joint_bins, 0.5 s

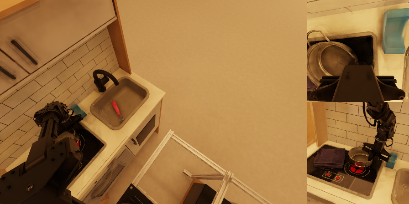R joints -15 28 7 10 55 -15, 355 -71 30, 2 15 -99, -9 -98 -15, 6. Camera 10 -137 567, 29 -36 -88, -78 -62 0

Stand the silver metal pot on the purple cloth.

157 98 157 128 124 157 0
